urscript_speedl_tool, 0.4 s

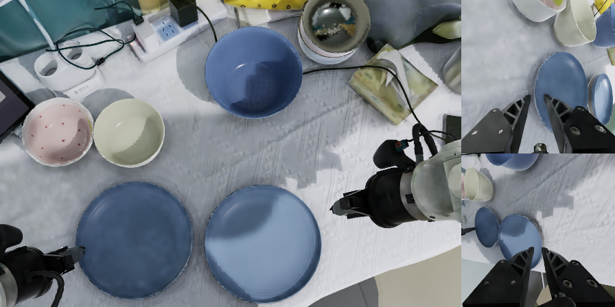R 176 853 113, -51 86 -2, 85 51 13, 17. L -264 919 51, 43 83 35, 85 -51 16, 24. Camera 965, 0 97 24, 100 0 0

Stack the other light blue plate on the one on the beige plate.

speedl(in_tool([0.000, 0.000, 0.000, 0.00, 0.00, 0.00]), a=5) # right
rq_move(199) # right
speedl(in_tool([-0.001, -0.002, 0.019, 0.00, 0.00, -0.01]), a=5) # left
rq_move(255) # left
